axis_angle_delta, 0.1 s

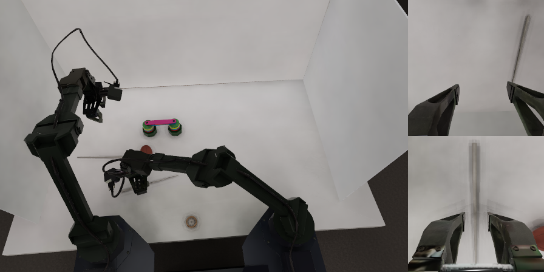R 224 203 23, 0 1 -100, 98 21 1, 32. L 476 352 159, -1 2 -100, -100 2 1, 66. Camera -146 -17 960, 51 -3 -86, -8 -100 -1

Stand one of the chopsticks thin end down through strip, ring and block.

right position: -0.3 -0.5 -1.2; rotation: -0.87 0.42 0.26 0.9; gripper: 3.2
left position: 0.0 0.0 0.0; rotation: 0.81 -0.10 -0.57 0.1; gripper: 6.8
